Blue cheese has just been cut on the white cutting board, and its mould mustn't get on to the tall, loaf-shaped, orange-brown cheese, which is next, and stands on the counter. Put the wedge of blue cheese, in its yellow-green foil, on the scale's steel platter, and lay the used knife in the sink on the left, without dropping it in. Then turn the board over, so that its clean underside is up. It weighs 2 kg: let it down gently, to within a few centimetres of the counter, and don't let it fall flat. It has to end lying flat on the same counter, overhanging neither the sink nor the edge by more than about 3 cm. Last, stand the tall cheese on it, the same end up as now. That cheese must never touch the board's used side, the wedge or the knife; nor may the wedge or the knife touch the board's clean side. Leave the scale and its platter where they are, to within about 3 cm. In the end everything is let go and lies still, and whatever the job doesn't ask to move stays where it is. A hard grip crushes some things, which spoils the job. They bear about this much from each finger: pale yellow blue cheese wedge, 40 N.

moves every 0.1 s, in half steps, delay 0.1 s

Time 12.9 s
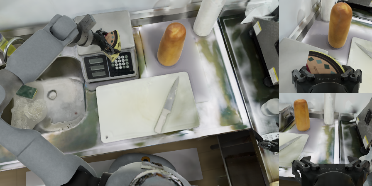C572 R630731297478557579596499527102e612698155 L475731394554579530552497415091e396644293

L461474604508468506490e562458526
L466472582508474506490e549468517
L476478553507484504490e531480509
L489488523504494501490e511492503
L494496508
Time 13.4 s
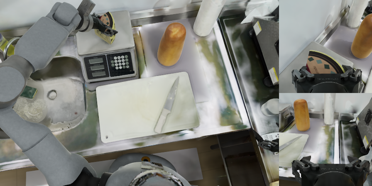C572 R630731297478557579596499527102e612698155 L469726413543579544570503428091e408635299

L497496503
L497496503
L497496503
L497496503
L499498502
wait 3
L498508500
L500514500
L500522498
L501522498e518490506
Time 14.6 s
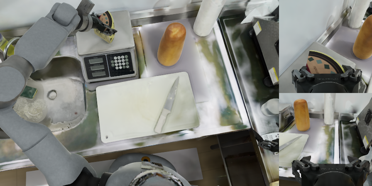C572 R630731297478557579596499527102e612698155 L468727414543578546570503429091e409635299

L501518498e522488507
L501514498
L503512497
L503514497
L503514495
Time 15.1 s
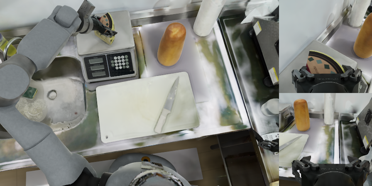C572 R630731297478557579596499527102e612698155 L468730414543578546570503429091e411634300

L503514497e514492505
L503514497e515492505
L501512496
L501510498
L503512497
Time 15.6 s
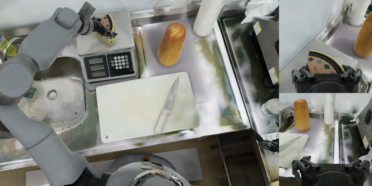C572 R630731297478557579596499527102e612698155 L468732414543578545570503429091e413634301

L503514497
L503514497
L503514497
L503510495
L503506497e509494502
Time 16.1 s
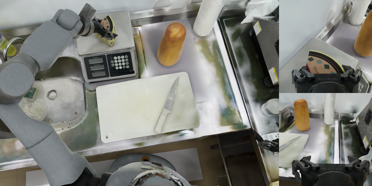C572 R630731297478557579596499527102e612698155 L468735414542578545570503429091e413635302

L503504497e511494502
hold
hold
L503502497
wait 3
L500502498498500500514
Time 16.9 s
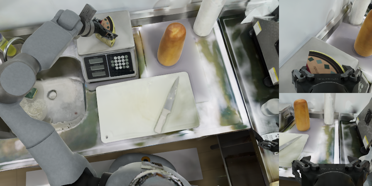C572 R630731297478557579596499527102e612698155 L468735414543578545570503429091e414634302

L500502498498500500511
L498502500500500500509
L498506499
L495506497
L495506497
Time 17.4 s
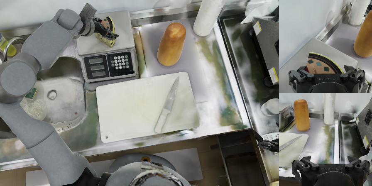C572 R630731297478557579596499527102e612698155 L469734414543578545570503428101e414634302

L498504499
L495494495
L492480492
L490470492
L492472492
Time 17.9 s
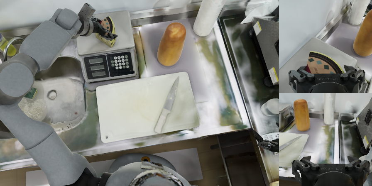C572 R630731297478557579596499527102e612698155 L467732413543578545570503428101e413633300

L491474490
L492474492
L492474492
L492474492e507478486
L492472492e509476486
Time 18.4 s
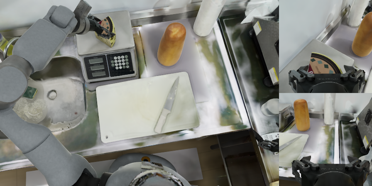C572 R630731297478557579596499527102e612698155 L465726410543578545570503429101e412630297

L492472492
L492472492
L492474492
L492474492
L492474492e509480486
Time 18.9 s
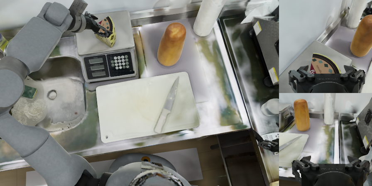C572 R630731297478557579596499527102e612698155 L463719408543578545570503428101e412625293

L492472492e513478485
L492472492
L492472492
L492474492
L495484497
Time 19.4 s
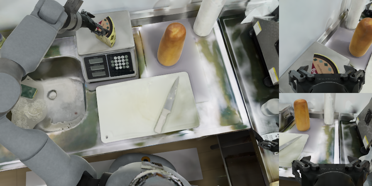C572 R630731297478557579596499527102e612698155 L461713406543578545570503428101e413622289

L498496500e510492498
Le510492500
hold
L500496500
L502496501
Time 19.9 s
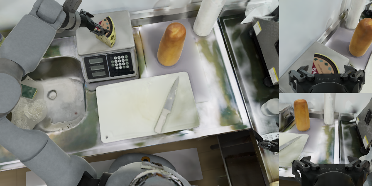C572 R630731297478557579596499527102e612698155 L460712406543579545570503429101e414620289

hold
hold
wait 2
L506502499e502498500
L525510494502500501500e504496499
L553522487506502501500e506494499
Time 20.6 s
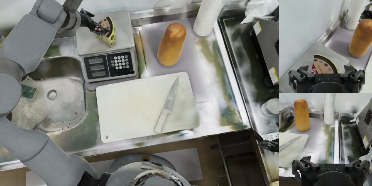C572 R630731297478557579596499527102e612698155 L461712406542578546570504429101e414620288

L582530474508506500500e510492500
L595540461506504501500e512492499
L607544448506504501500e514490499
L609548433508502500500e516490498
L604550419508500500500e516488498
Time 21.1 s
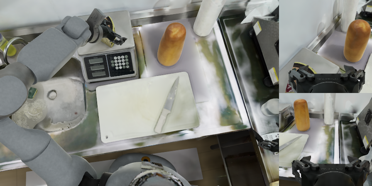C572 R630731297478557579596499527102e612698155 L482720400542574552570510429101e417618288

L594552405504500501500e516490498
L579550399502500501500e516490498
L560546399503498503500e516490498
L543542403501496506500e514492499
L529536415499496506500e510494500
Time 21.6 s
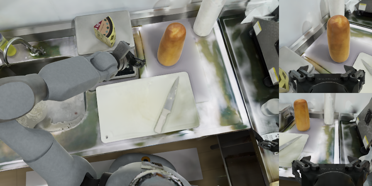C572 R630731297478557579596499527102e612698155 L501731379539571558572516432101e421616288

L517526434e508496498
L509516459e504496499
L502506483e502498500
L501500496
hold
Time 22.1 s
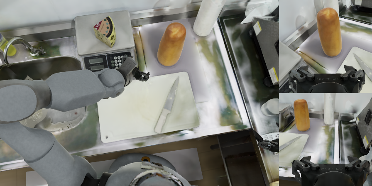C572 R630731297478557579596499527102e612698155 L504735368537572558572517433101e423615288

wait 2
L506504499502498501500e505502505
L521516495500496500500e512512524
L543536483e519526545
L558552476496494499500e526542564
L571564462493490498500e533560578
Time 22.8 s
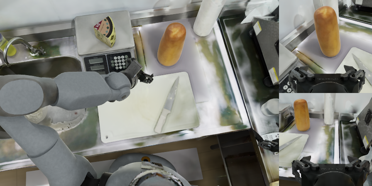C572 R630731297478557579596499527102e612698155 L510740367535572560575517436101e426619295

L580572446489490497500e537576586
L578578430485488497500e539592587
L574576416483484498500e540604583
L567572402479482497500e541614575
L552564393475480498500e536618563
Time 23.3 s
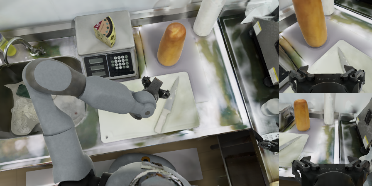C572 R630731297478557579596499527102e612698155 L527759350528579555583509445101e436641315

L538556394476480502500e531618550
L529544398476482502500e530610538
L520532411478486501500e520592524
L511520434482490502500e514570515
L507512459488494501500e510542508
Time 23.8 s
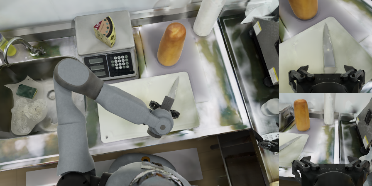C572 R630731297478557579596499527102e612698155 L534771325518589541591501459101e442666326

L505504485e505516503
hold
hold
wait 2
L500510500499500502500
L500518500497500503500
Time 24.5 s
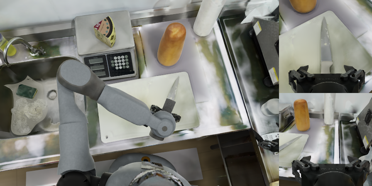C572 R630731297478557579596499527102e612698155 L535772321517591538592500460101e443671327

L498522500495500503500
L498520500495500503500
L500518502494500501500
L500516502
L497514503497498503500
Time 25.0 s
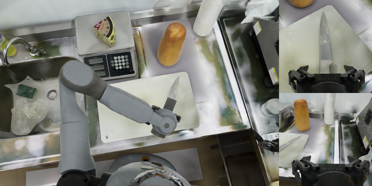C572 R630731297478557579596499527102e612698155 L535776321515593534592500460101e444673327

L498514500
L500512502
L498512500498500500500
L498510500496500501500
L498510500
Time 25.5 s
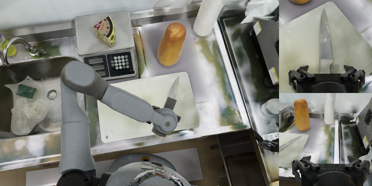C572 R630731297478557579596499527102e612698155 L535779321514594532592500461101e445675327

L499510502
L499512502496500501500
L500510502
L499510502
L498510500499500502500
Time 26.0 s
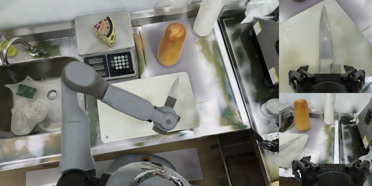C572 R630731297478557579596499527102e612698155 L535782321513594530592500461101e445676327

L498510500
L500510502496500501500
L498508500
L497502503
hold
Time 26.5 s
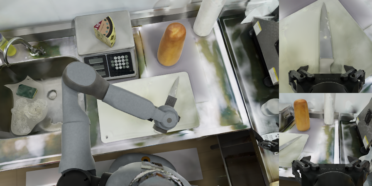C572 R630731297478557579596499527102e612698155 L535784321512595528592500461101e445677327

hold
hold
L498500500500500500460
L500500500500500500460
L500500500500500500460
L500500500500500500460
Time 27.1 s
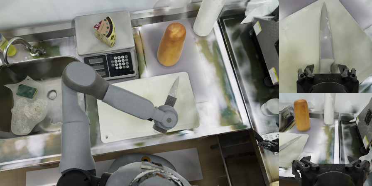C572 R630731297478557579596499527102e612698155 L535784321512595528592500461066e445677327

L500500500500500500460
L500500500500500500460
L500500500500500502460
L500500500500500502460
L500500502502500500460
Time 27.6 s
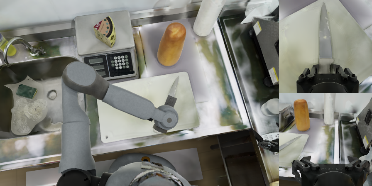C572 R630731297478557579596499527102e612698155 L535784321512595528592500461043e445677327

hold
hold
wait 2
L500488500
L500476500
L502468501
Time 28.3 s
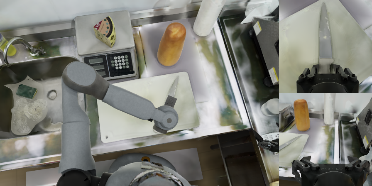C572 R630731297478557579596499527102e612698155 L535782321511595528592501461043e445676327

L502468501
L502470501
L502470501
L502472500
L502482500
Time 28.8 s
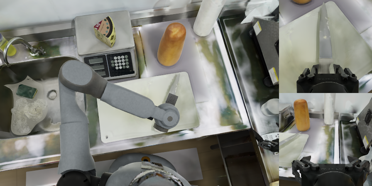C572 R630731297478557579596499527102e612698155 L535775321512595529592500461043e444673327

L502494500e494510499
Le496512501
hold
hold
hold
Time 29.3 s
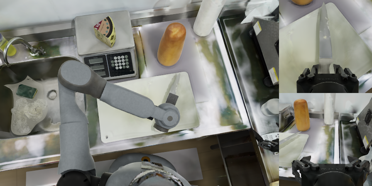C572 R630731297478557579596499527102e612698155 L535774321512595529592500461043e443672327

L497498505500502500490e496492499
L488494509502510501490e491472496
L471492515505516503490e481444490
L452490516506522507490e475418481
L431486514504526509490e468400471
L415484506500526510490e459390456
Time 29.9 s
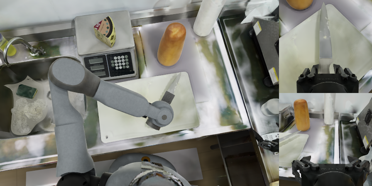C572 R630731297478557579596499527102e612698155 L528772324513595529586504449043e439660323

L396482496497524513490e455386443
L384480481491520514490e453388431
L379478465484512512490e450396420
L383474450480506511490e448408414
L393472439479504507490e452422413
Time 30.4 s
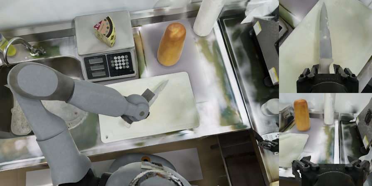C572 R630731297478557579596499527102e612698155 L501766319509598518575506434043e427632307

L414474434478500503490e458438418
L431476436480496503490e465456430
L452480448485496499490e472470445
L474490467492498500490e484484467
L489498488e495494489
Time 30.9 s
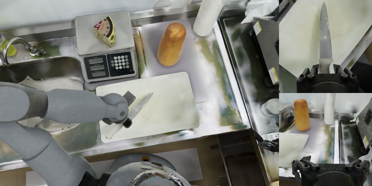C572 R630731297478557579596499527102e612698155 L484760304507600502575496434043e417619289

L497500497
hold
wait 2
L494500501498498500490e497500497
L479502505499492502490e495494489
L460502512499486502490e494486477
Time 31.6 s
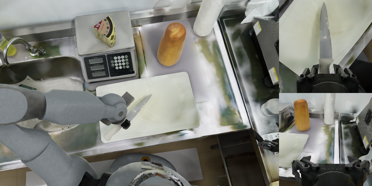C572 R630731297478557579596499527102e612698155 L482760303506600500576496435043e417618287

L444500514499480504490e495478464
L426498516499474506490e496474456
L415496514499470506490e496472448
L408494510499466504490e494470442
L405492506499462502490e495472435
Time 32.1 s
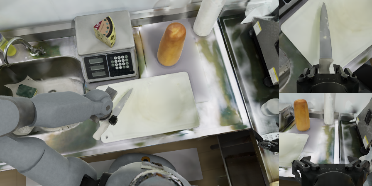C572 R630731297478557579596499527102e612698155 L465760306502600500588498453043e415612277

L402488503500458500490e493474430
L405484500501456498490e492476426
L411484497503456497490e492480426
L420484492503458495490e493486430
L431486488502460491490e494490432
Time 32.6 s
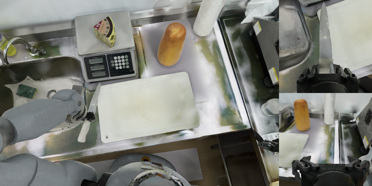C572 R630731297478557579596499527102e612698155 L441756305504600501599496489043e413606259

L441486487504462491490e495492435
L450488487504468493490e496496441
L462490488504474493490e497498453
L475494490502480493490e498500466
L484498494501488496490e499500480
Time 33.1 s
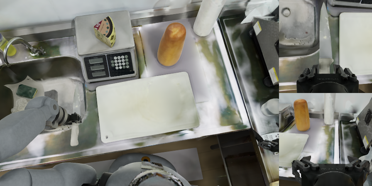C572 R630731297478557579596499527102e612698155 L429753302511599506598488517043e412605245

L493498498e500500492
L496498501
hold
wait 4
L496502507502500500490e494504499
L483506525506502501490e478514501
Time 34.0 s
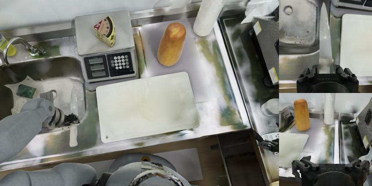C572 R630731297478557579596499527102e612698155 L428753302513599507597486521043e410606243

L467514549510504500490e454530507
L447522570514506499490e434546510
L428532587518506500490e419562513
L414546595521504501490e411578515
L404564595521504503490e408596518
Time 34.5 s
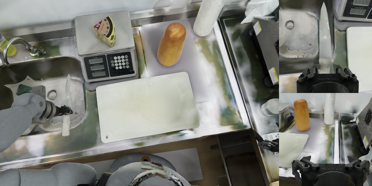C572 R630731297478557579596499527102e612698155 L415759317513598518598485513043e396617245

L398584590517504504490e409614522
L398604580515506505490e413628523
L401624567514506507490e426640524
L411642550511506510490e440646525
L430652535506508509490e455648525
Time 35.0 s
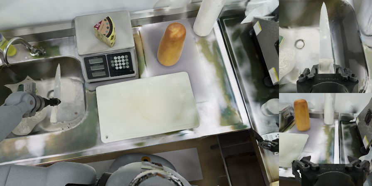C572 R630731297478557579596499527102e612698155 L391786336509595530599489503043e375648250

L449658520504510509490e471646525
L465656508502512510490e485638522
L483646498500514508490e497626521
L495628495499514506490e505608519
L502604493499512506490e510588514
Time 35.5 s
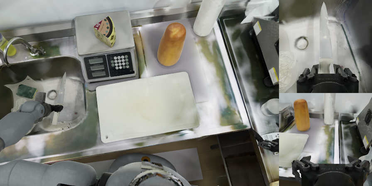C572 R630731297478557579596499527102e612698155 L382826339506595531599497489043e369683256

L504578493499508504490e509566510
L504544499e508538506
L500516502e503514503
hold
hold
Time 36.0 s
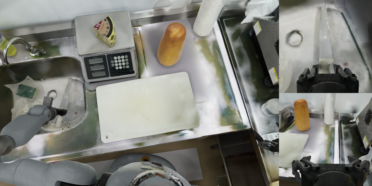C572 R630731297478557579596499527102e612698155 L383840337505595530599500484043e370696259

L501500504
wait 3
L502504501
L502510501
L500512500
L498510499
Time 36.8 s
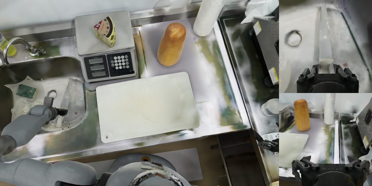C572 R630731297478557579596499527102e612698155 L384841337505595531599500484043e371697259

L498510499
L500512498
L500510498
L498510499
L498510499
